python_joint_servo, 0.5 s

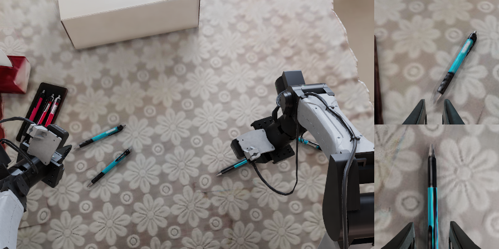R joints -2 113 72 -62 -28 -114, 304 -164 47, -16 47 -87, 95 33 0, 31. L joints 22 96 49 -13 40 51, 375 266 79, 59 -45 -67, -63 -77 -4, 17. Camera 99 18 951, 32 -4 -95, -14 -99 0
right.servo_j([-0.038, 1.964, 1.261, -1.075, -0.482, -1.993])
right.gripper.move(0.031)
left.servo_j([0.381, 1.681, 0.856, -0.226, 0.689, 0.898])
left.gripper.move(0.017)

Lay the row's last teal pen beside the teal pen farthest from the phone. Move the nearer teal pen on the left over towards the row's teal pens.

right.gripper.move(0.032)
left.servo_j([0.250, 1.605, 0.807, -0.424, 0.589, 1.018])
